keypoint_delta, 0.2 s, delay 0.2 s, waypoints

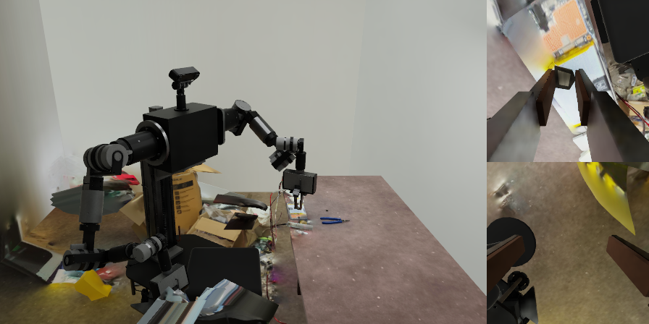R -250 1043 1208, 18 98 -11, -62 2 -78, 74. L 247 795 1598, 0 100 0, -90 0 44, 17. Base. Camera 830, 0 34 94, 100 0 0

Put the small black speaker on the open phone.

R500500500 L499506500507500497497500502 B500500500
